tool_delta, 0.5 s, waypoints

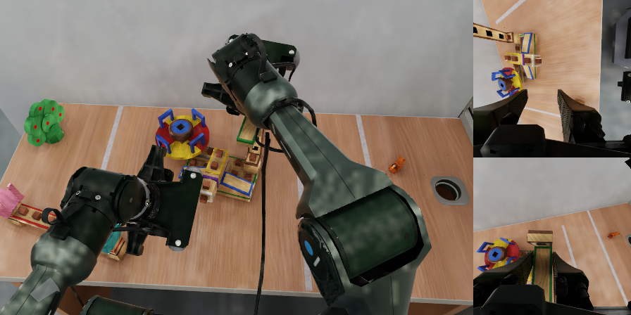R 35 508 469, 12 88 46, 96 1 -27, 31. L -128 570 315, 11 89 45, -21 46 -86, 53. Camera 712, 0 81 58, 100 0 0

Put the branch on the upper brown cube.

R495499505500500499469 L500499500500499500501
